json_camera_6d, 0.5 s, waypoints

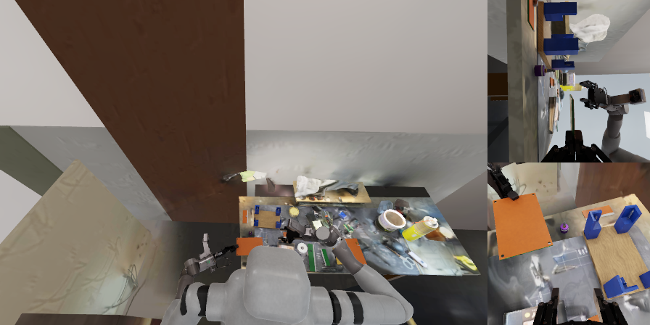R 214 405 1083, -69 23 69, 33 -75 58, 44. L -37 476 1087, 90 -34 27, -2 -65 -76, 3. Camera 1197, -1 -65 -76
{"right": {"position": [0.214, 0.405, 1.083], "rotation": [-0.645, -0.625, -0.439, 0.327, -0.746, 0.581], "gripper": 0.044}, "left": {"position": [-0.037, 0.476, 1.087], "rotation": [-0.437, -0.677, 0.593, -0.018, -0.652, -0.758], "gripper": 0.003}}

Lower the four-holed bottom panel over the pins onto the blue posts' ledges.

{"right": {"position": [0.285, 0.340, 1.082], "rotation": [-0.428, -0.797, -0.427, 0.634, -0.601, 0.486], "gripper": 0.045}, "left": {"position": [0.005, 0.392, 1.110], "rotation": [-0.428, -0.682, 0.592, -0.013, -0.651, -0.759], "gripper": 0.000}}
